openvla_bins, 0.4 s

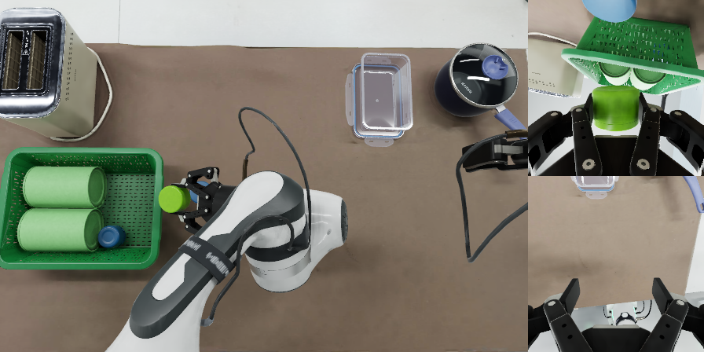R 335 -13 480, 8 14 99, 100 4 -8, 87. L -178 46 688, -88 -7 47, -6 100 3, 51. Camera 862, 2 -16 -99

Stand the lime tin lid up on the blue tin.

128 128 128 128 128 128 253 142 127 147 107 100 166 32
